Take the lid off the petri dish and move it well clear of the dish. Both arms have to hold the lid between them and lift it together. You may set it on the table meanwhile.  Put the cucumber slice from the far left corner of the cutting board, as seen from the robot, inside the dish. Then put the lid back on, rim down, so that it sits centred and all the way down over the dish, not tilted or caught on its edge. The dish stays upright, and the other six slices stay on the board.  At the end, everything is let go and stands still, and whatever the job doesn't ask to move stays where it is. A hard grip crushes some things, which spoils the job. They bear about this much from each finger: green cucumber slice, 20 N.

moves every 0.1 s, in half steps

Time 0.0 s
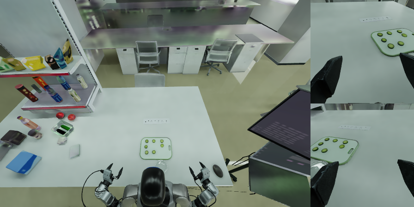C550 R562738302465527589594509534083e545745238 L420742302533527591595493468082e438749238

R494504501498496499474 L509504502499504502474
R489508501498490496474 L517508501497510503474
R477518502496482492484 L534516502497520507484
R472526503494476488500e512482479 L547522502496526512500e497484472
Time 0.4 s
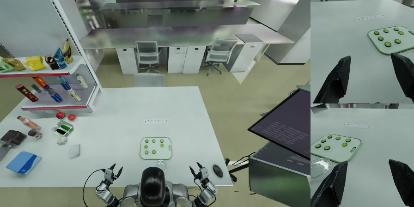C550 R560740302459530587591507540057e546745237 L423744302538529588592494462057e438749237

R457536506493464484500e519476477 L570532505492538517500e494478469
R444542509491452482500 L591534509492550519500
R434546511492446481500 L604536512494556521500
R435552507489446478500 L603544509490556522500
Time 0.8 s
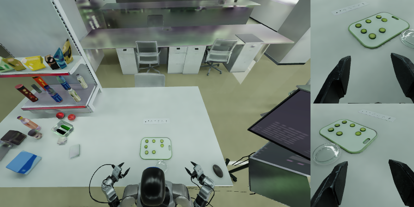C550 R551748304442540571577500563057e550742236 L438751304556539573579501439056e436746235

R434554506489446478500e538480513 L603548506488558524500e461480507
R435554507488444477500e546474517 L604548505488558524500e448476517
R432554507489444478500 L607548504488558521500
R432554507490446481500 L607548504489556520500
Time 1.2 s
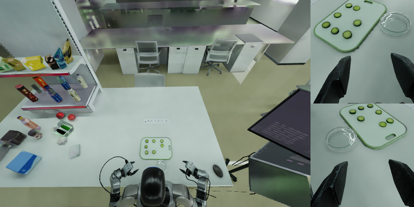C550 R539757305428553545552497586057e557739240 L456759305571553547552505415056e429744239

R435554507489446478500 L603550503488556521500
R438556504488446477500e541482561 L601552499485556521500
R442554502488448477500e538478564 L597552498485552521500
R445552502488450480500 L589554498484548520500
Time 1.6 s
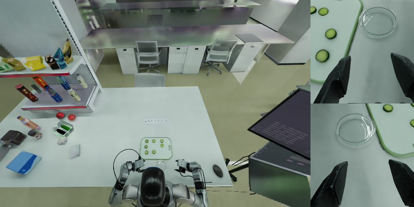C550 R528766306426565517521498598057e563737251 L474766307575563519520505402056e424745255

R453540503492462488500 L569544494486538517500
R468532502493472489500 L548536492489530514500e506498566
R480522499495482491500e514484534 L531526494492520509500e503494544
R485514503498486493500e517480529 L523516498495514506500
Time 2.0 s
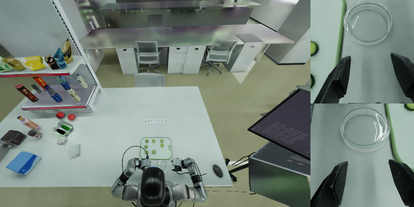C550 R523772306429571501503502600057e563737259 L482772306571570502503500400056e425745267

R490504502500492497500 L516506500497508503500
R491498505 L507500501
R499494507 L505496504
R500492510 L502494507
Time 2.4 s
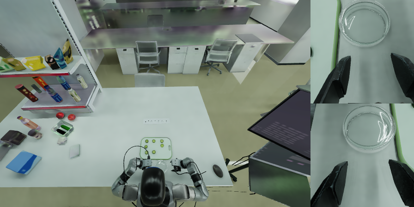C550 R522773305430571499501503600057e565735260 L483773305570571499500498400056e426745269

R501492508 L502494507
R501492508 L501494508
R501494508 L501494506
R501494508 L501496506
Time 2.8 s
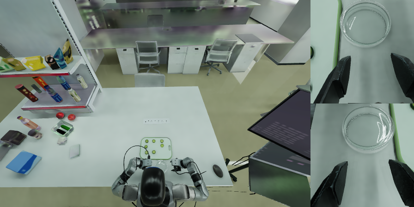C550 R521772306429571499501502600057e565735261 L483773306571571499500499400056e426745269

R501496506 L500496503
hold
hold
hold
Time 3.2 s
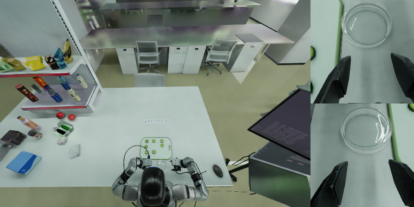C550 R522772306429571500501501600057e565735261 L483772306571571500500500400056e426745269

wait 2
R490514497 L505516497
R480530496 L511530496
R471544495 L519544495
R471548495 L525546497
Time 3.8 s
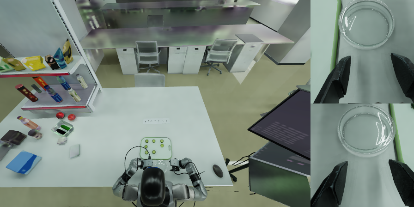C550 R518776306429570501502501600057e563737261 L486776306571570500501500400056e427747268

R473536496 L527536496
R474524494 L525524495
R469512493499496502500 L529512496501504498500
R462506493499494504500 L535506492501506496500
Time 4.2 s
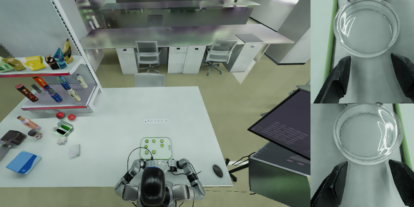C550 R514780306429570500502501600057e561739262 L490780306571570500500500400056e430749269

R467504494501494506500 L528504491501506496500
R474502491501494506500 L522502489501506496500
R476488491501494506500 L520486488499506494500
R479476491501494506500 L519470487498506496500
